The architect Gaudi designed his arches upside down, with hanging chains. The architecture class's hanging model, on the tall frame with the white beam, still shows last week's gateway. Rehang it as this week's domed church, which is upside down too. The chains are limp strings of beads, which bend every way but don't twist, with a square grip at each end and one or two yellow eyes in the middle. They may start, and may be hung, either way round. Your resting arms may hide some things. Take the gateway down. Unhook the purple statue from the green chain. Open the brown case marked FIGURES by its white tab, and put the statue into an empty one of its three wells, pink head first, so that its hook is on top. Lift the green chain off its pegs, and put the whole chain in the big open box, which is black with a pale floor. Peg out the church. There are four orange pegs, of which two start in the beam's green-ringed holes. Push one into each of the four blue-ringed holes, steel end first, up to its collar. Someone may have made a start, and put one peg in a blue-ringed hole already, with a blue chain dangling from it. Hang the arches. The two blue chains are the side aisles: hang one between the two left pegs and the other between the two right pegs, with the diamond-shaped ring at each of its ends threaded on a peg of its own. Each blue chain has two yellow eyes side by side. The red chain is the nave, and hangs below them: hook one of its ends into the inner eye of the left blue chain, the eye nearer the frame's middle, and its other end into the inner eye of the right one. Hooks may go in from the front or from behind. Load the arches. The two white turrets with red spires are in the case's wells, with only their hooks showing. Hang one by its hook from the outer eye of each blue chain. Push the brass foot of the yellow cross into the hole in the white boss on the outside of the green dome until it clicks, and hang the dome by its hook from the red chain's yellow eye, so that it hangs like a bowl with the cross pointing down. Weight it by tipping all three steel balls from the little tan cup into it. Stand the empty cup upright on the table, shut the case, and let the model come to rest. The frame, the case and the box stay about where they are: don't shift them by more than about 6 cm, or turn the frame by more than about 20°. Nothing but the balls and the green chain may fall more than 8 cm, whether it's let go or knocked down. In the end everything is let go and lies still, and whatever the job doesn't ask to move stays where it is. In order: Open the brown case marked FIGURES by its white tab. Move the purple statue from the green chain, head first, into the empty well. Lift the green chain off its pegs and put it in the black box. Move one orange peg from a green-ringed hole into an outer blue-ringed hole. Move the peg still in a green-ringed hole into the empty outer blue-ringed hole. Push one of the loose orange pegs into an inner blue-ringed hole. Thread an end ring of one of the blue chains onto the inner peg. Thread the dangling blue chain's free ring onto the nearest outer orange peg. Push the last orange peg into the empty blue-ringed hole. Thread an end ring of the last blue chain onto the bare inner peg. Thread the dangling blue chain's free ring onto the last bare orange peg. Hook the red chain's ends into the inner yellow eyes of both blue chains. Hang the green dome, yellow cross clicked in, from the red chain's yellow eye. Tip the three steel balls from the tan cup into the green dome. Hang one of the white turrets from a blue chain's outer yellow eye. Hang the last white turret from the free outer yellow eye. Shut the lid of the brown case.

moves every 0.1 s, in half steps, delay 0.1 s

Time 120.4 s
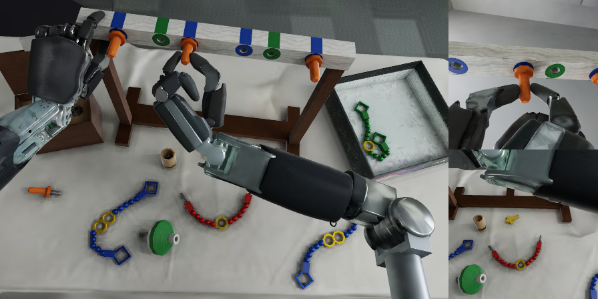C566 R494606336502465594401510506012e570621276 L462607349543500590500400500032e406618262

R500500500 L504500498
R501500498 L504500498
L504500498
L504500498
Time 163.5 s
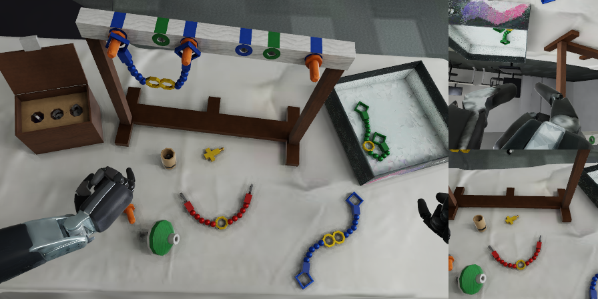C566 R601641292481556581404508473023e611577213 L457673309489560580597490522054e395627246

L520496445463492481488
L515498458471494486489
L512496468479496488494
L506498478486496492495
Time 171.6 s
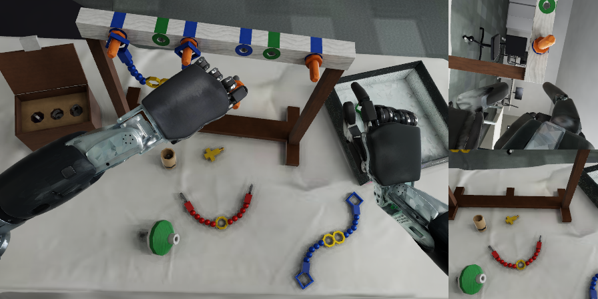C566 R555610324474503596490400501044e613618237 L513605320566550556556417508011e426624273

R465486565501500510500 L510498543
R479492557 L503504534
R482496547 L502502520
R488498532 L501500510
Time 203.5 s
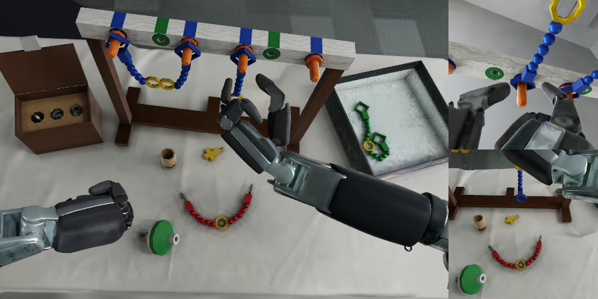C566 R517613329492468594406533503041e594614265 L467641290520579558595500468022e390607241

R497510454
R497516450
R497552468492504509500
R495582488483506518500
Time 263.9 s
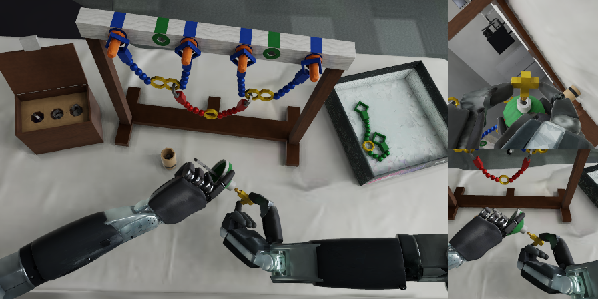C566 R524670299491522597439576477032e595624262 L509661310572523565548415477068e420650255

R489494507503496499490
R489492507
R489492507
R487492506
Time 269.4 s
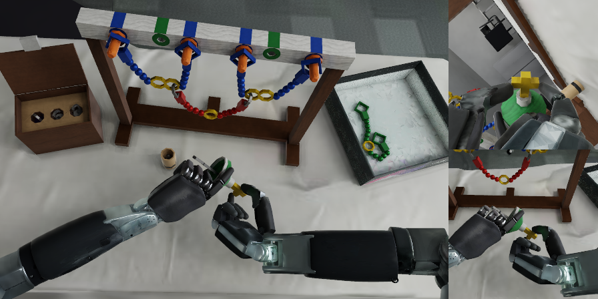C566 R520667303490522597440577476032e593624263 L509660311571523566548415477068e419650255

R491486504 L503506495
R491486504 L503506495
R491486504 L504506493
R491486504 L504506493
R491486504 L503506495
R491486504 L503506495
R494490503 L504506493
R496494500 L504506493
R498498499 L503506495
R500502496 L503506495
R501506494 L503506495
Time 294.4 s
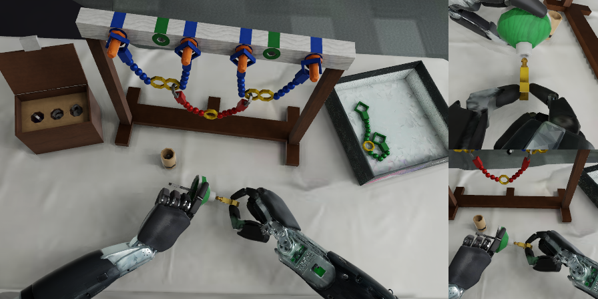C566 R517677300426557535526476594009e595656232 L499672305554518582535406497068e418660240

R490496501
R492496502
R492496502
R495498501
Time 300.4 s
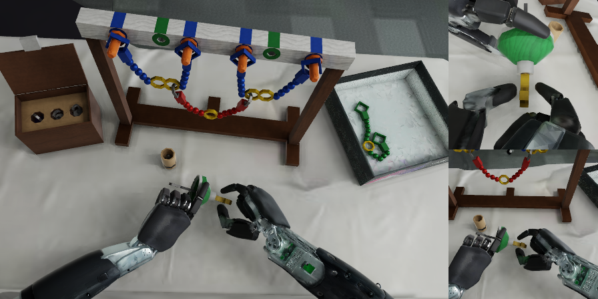C566 R512675300426557535525475594025e592657235 L499672305555517582535406497068e419660240

R538482487500500500508
R548476481500500500507
R569470485502508508506
R587466490507516516505
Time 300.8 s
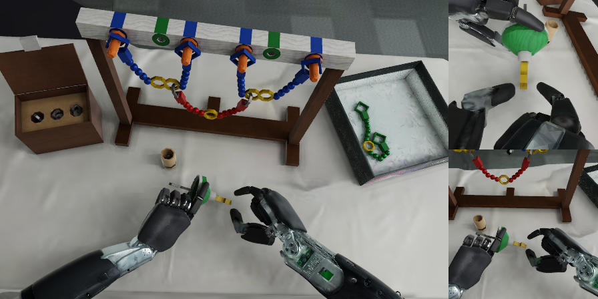C566 R520671298425555536526475593029e599653229 L499672305555517582535406497068e419660240

R603466493510520519505
R612464491510520522505
R614464490511522520506 L501502503502504504490
R610466490510522519505 L501502503507506508490
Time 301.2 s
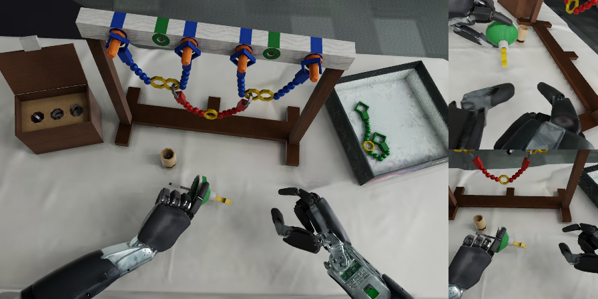C566 R544661296423537552545473585031e608645213 L499672305555518581536407496068e418659241

R596470491508518518505 L502502508514514520490
R585474494507516516505 L506502510519520527490
R566480494506512510505 L505502512522520529490
R551484495505510507500 L506502510522522529490
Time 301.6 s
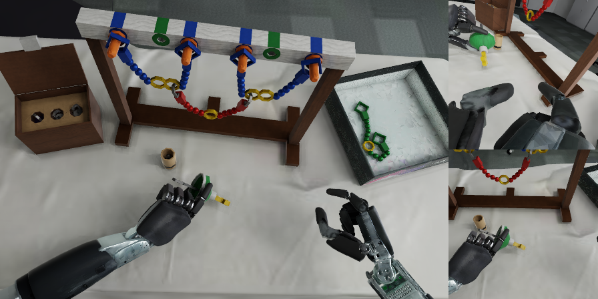C566 R560656295426525562557475578032e611638203 L500672306561518577548414482068e417656245

R534488497503506506500 L505500512521522531490
R522492499502504504500 L507500511523522532490
R510496499 L508498509523522532490
R504500500 L508496509521522531490
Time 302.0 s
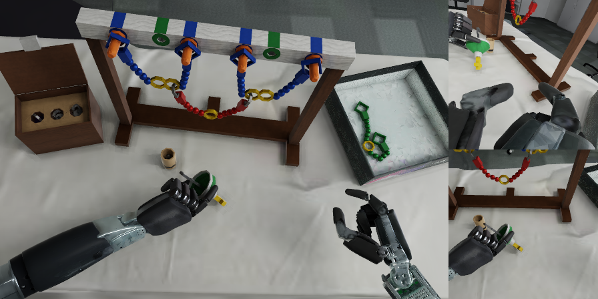C566 R566654294427521566561475575033e611636199 L502673308569521569562434458068e416649252

L508492509522522529490
L508490507524522530490
L509490505523522532490
L510490506521520531490
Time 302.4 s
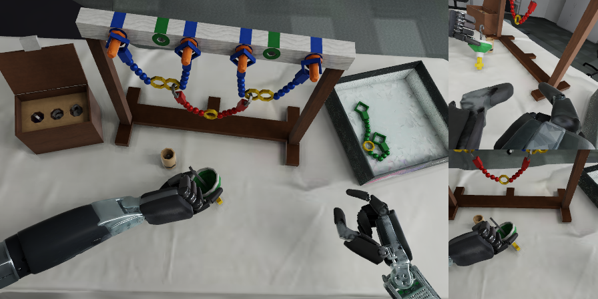C566 R566654294428521566561475575033e611636199 L503672309574526562566454440068e416643258

L510490506522522529490
L509490505524522530490
L509492505523520532490
L510494503521522531490
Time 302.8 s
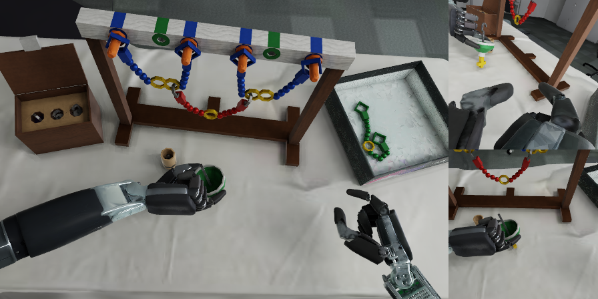C566 R566654294428521566561475575033e611636199 L506670310577534555562480424068e417636264

L508496502518518524490
L505496503516514521490
L503498502510510515490
L501498503507506508490
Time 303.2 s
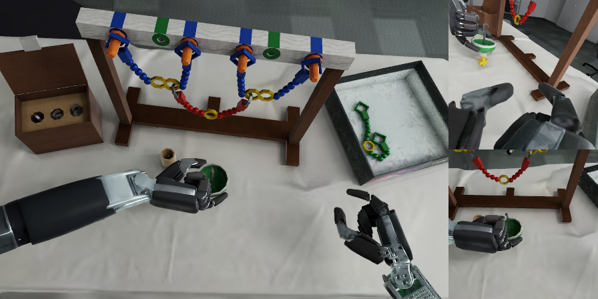C566 R567654294428521566561475575033e611636199 L507669310577541549554501416068e419631267

L500500500504504505490
hold
hold
hold
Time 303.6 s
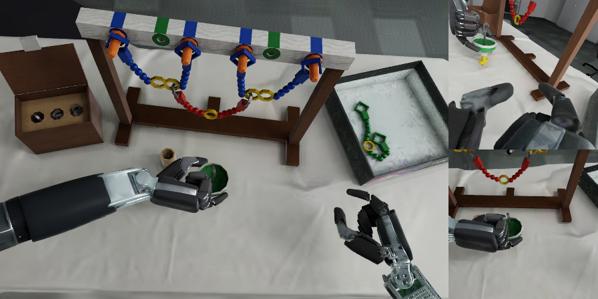C566 R567654294428521566561475575033e611636199 L508669310577541549552504415068e420630268

L499502502
L499506502
L500506500
L501506498
L503504499
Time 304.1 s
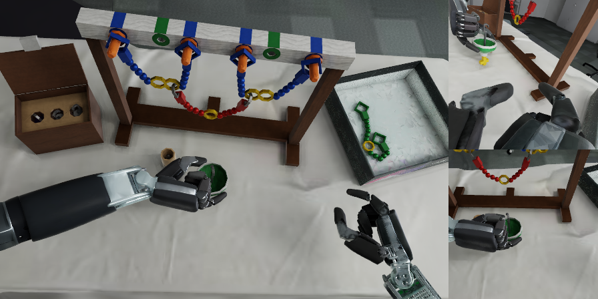C566 R567654294428521566561475575033e611636199 L507670311577541549552504415068e420630268

hold
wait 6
L500496500
L500492500
L498488499
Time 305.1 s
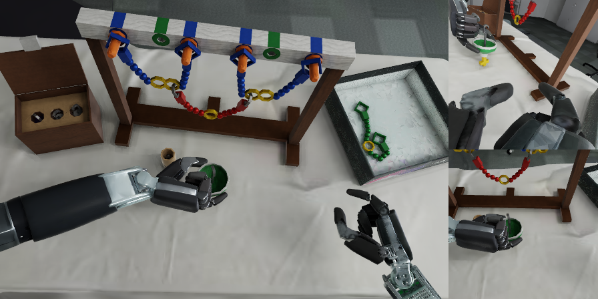C566 R567654294428521566561475575033e611636199 L507670310577542549552504415068e420630268

L497486501
L499490502
L499496502
hold
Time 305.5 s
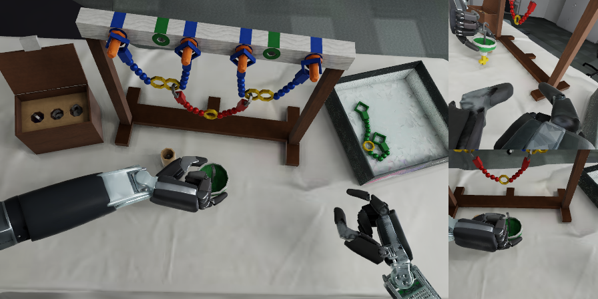C566 R567654294428521566561475575033e611636199 L507669310577542549552504415068e420629268

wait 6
L500496507506500501490
L501494514511498504490
L500490532525498510490
L499488546537498512490
L500486551540498511490
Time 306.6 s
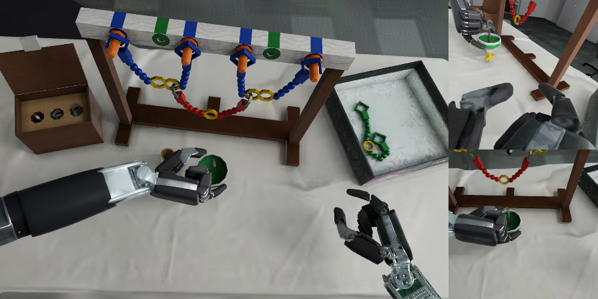C566 R567654294428521566561475575033e611636199 L507666317574536557552522418068e421627270

L501490549539500513490
L499494553521500508490
L498496555
L495498553
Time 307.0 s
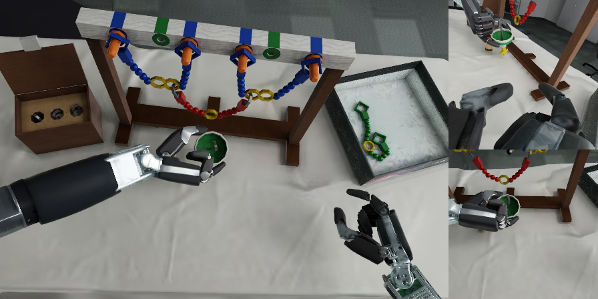C566 R567654294428521566561475575033e611636199 L506664326572530562551538423068e425625272

L495498548
L497500533
L500500521
L501500510e510490506
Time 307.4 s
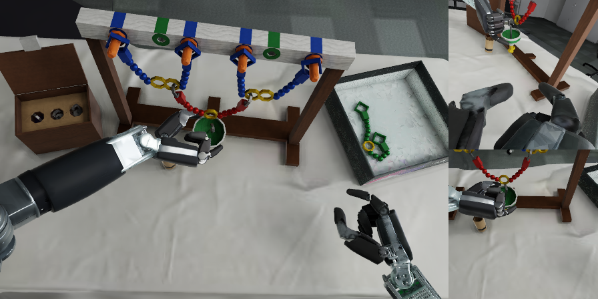C566 R567654294428521566561475575033e611636199 L505664335572530563551538423068e430625274

Le507490504
hold
hold
hold
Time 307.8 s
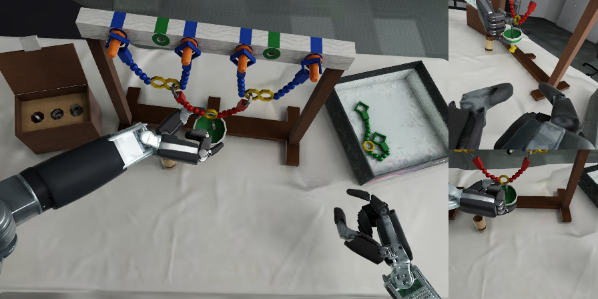C566 R567654294428521566561475575033e611636199 L506664336572530563551538423068e431624275

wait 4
L500502507
L497502517
L495500520
L496498523
L497498521
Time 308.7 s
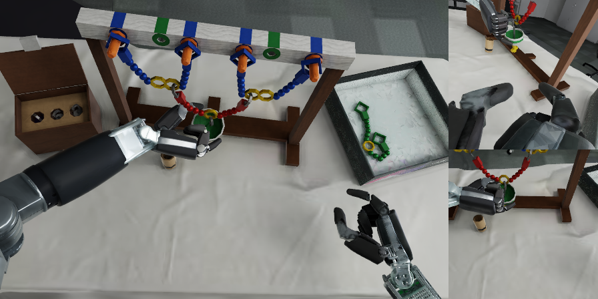C566 R567654294428521566561475575033e611636199 L505664339572531563551539423068e433624275

L499500518
L500502507490500497490
L502504497482500494490
L502506492480500495490
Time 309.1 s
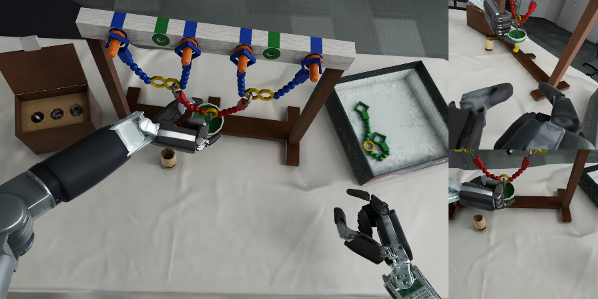C566 R567654294428521566561475575033e611636199 L504665342572532561551535421068e436625276

L503508490478500494490
L503508490479500492490
L503508490481500493490e508496502
L502508492480500495490e507494504
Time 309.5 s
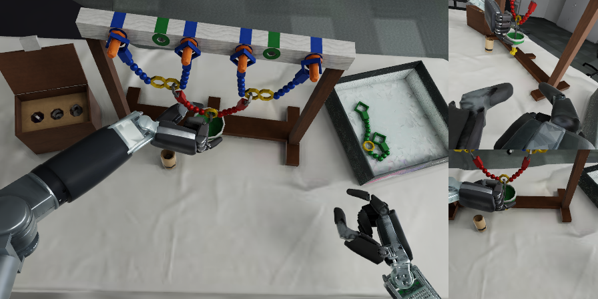C566 R567654294428521566561475575033e611636199 L505666340574538556553519417068e437626276

L502508492481502496490
L502510492484500495490
L501510494490500497490
L501512498
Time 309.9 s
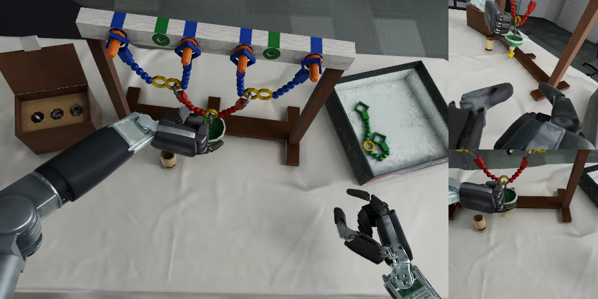C566 R567654294428521566561475575033e611636199 L505668338575542551553508415068e438626276

L500512500
L499510497
L499506497
L499506497
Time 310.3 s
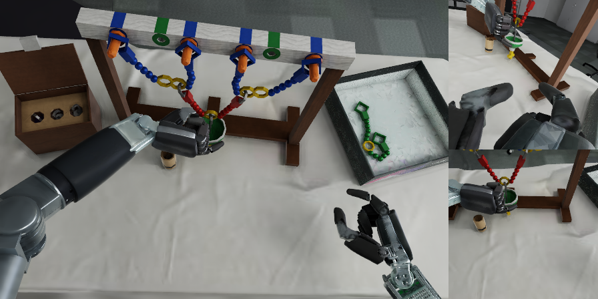C566 R567654294428521566561475575033e611636199 L506669339576541551553507415068e439627276

L499506497
L498506496
L498506496
L498506496
L497506498
L497506498
L497506498
L497502498
L497496498
L497498498497498501514
L497498501498498499505
hold
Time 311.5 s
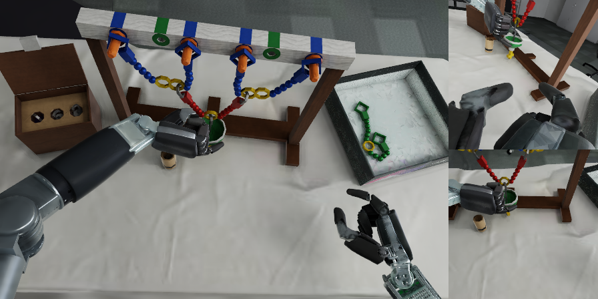C566 R567654294428521566561475575033e611636199 L506669338575542551553507415069e438627276

hold
hold
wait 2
L500500500500500500522
L500500500500500500522
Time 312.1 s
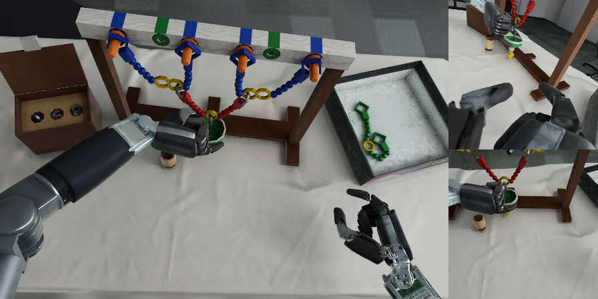C566 R567654294428521566561475575033e611636199 L506668338575542551553506416072e438627276

L500500500500500500511
hold
hold
hold
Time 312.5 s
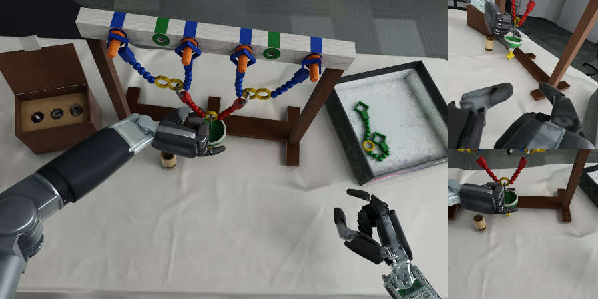C566 R567654294428521566561475575034e611636199 L506668338575542551553506416085e438627276

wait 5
L492498493
L484496488
L468494479
L459490471
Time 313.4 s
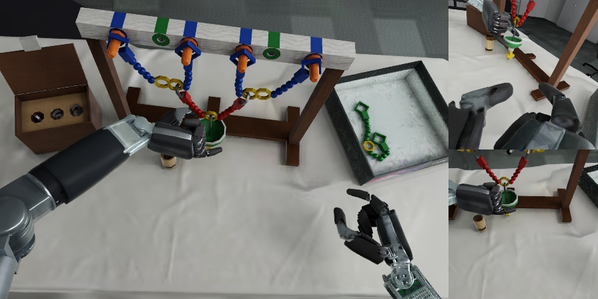C566 R567654294428521566561475575034e611636199 L503667336576541551553506416085e434626275

L446490466
L441490461
L440506460501490498487e433478473
L438520459503480495487e434486466
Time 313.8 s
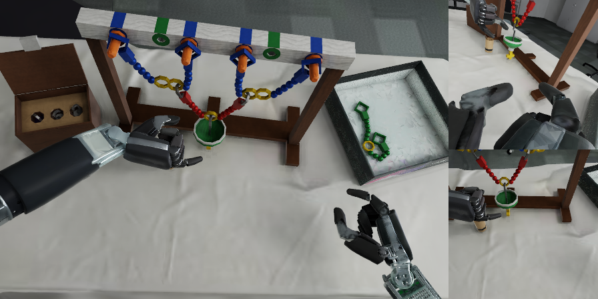C566 R567654294428521566561475575034e611636199 L492665330575541552555506417084e420623270

L442540457503470490467
L447550460505462487472
L460552458504464489491
L468544459504464489500
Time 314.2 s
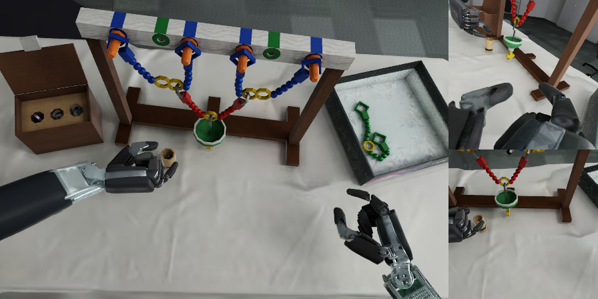C566 R567654294428521566561475575034e611636199 L481672322563532571574505433048e409624263

L479536465502470489500
L485530470501478491500
L490518481503486495500
L494514487501492498500
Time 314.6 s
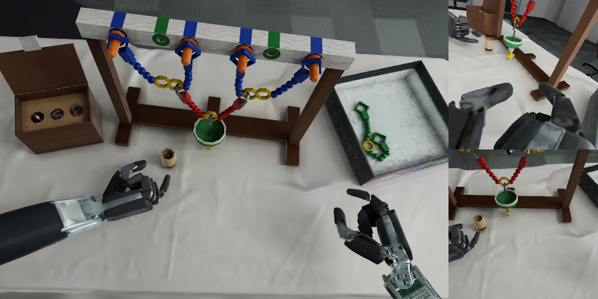C566 R567654294428521566561475575034e611636199 L476679316548526584587500450048e405629258

L497506494
L500504496
hold
hold
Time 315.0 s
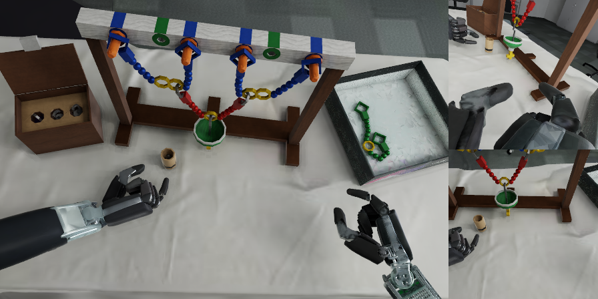C566 R567654294428521566561475575034e611636199 L476680315547525585587500451048e405630257

L505506507
L511510518
L522516534
L529520547
L526516543
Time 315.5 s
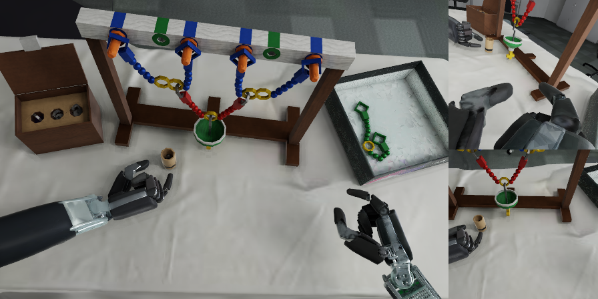C566 R567654294428521566561475575034e611636199 L478683320547526584587500451048e409632260

L520512533
L515508522
L512506516
L507502508500500500488
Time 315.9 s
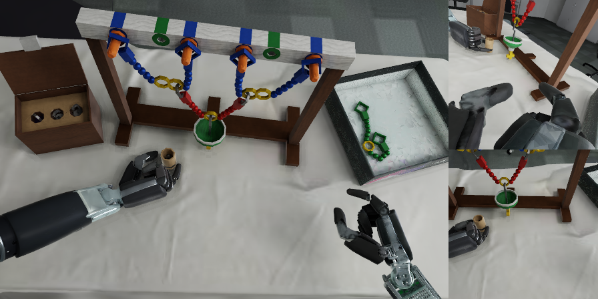C566 R567654294428521566561475575034e611636199 L482686326547526584587500451048e415635263

L504498505500500500488
hold
hold
hold
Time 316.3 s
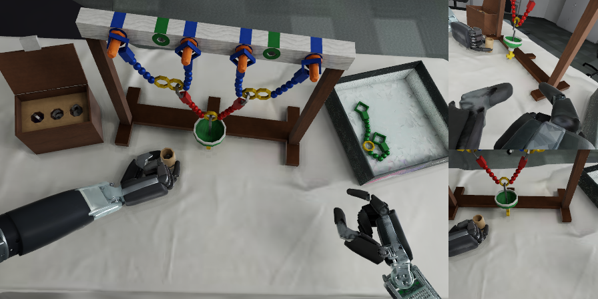C566 R567654294428521566561475575034e611636199 L482686327547526585587500451037e416636263

hold
L503500499500500500487
L500500500500500500487
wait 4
L500500500501500498486
L500500500501500498486
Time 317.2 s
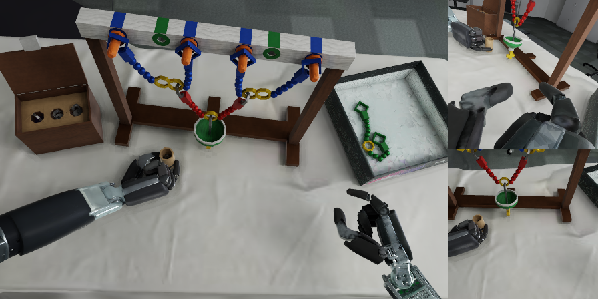C566 R567654294428521566561475575034e611636199 L482685327547525585587500452029e416636263

L501500498498500499486
hold
hold
hold
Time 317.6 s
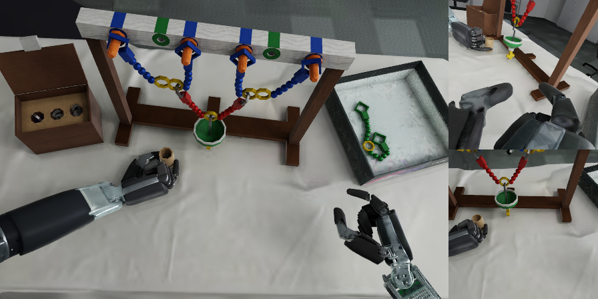C566 R567654294428521566561475575034e611636199 L482686327547526585588500452029e416635263

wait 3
L499490497
L500478496
L502448492
L504424489
L538426483486508488490
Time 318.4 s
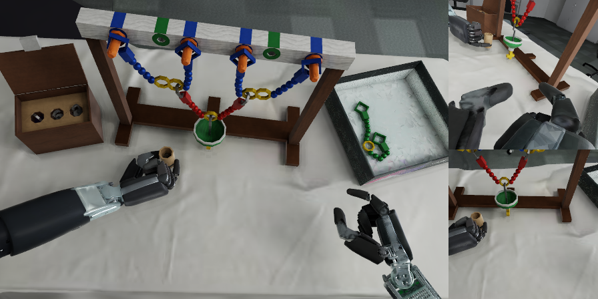C566 R567654294428521566561475575034e611636199 L483678325547527584587499451029e413632263

L570440478472516477490
L597454476463522467490
L614466476458524464490
L606476481461522468490
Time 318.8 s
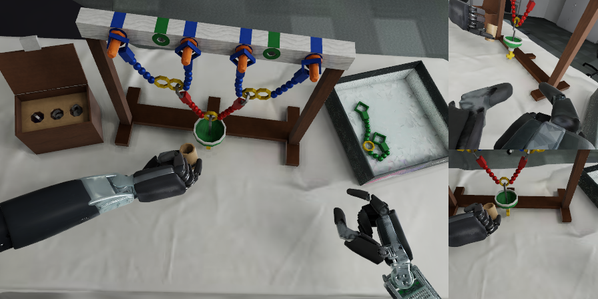C566 R567654294428521566561475575034e611636199 L499667320562535570578471445029e416630265

L595478483464520470490
L558486496468512475490
L526490508473506479490
L504496514473500482490
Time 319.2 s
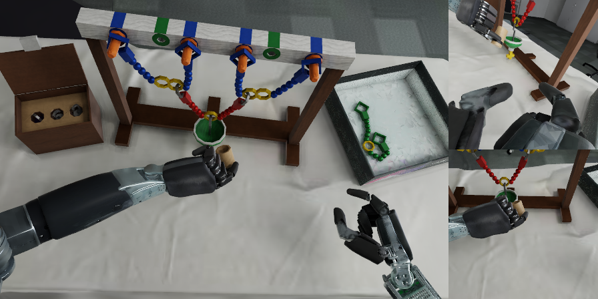C566 R567654294428521566561475575034e611636199 L515663318578536551561439449029e426636268

L497498512473500482490
L494500515472500484490
L493500517472498484490
L491500516474498485490
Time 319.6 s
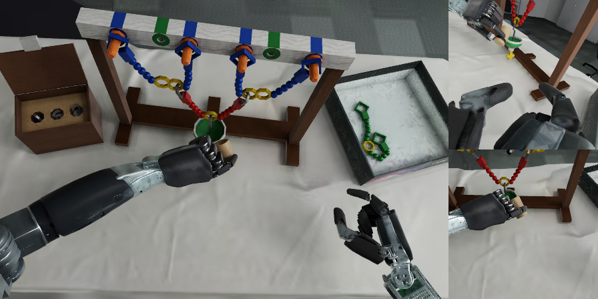C566 R567654294428521566561475575034e611636199 L514662320583535544553425461029e427638268

L492500514476500486490
L496500511484500491490
L498502508491498495490e506516494
Le504514493
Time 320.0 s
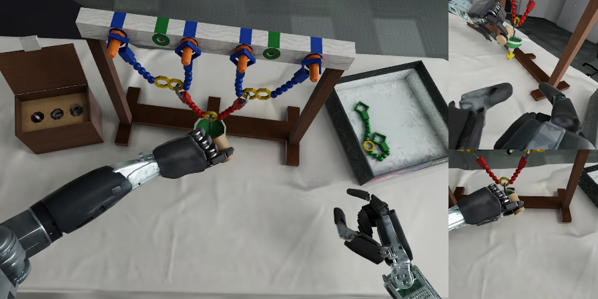C566 R567654294428521566561475575034e611636199 L512662323585534539546416473029e429640267

hold
hold
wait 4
L499500502495500497490
L498500503490500494490
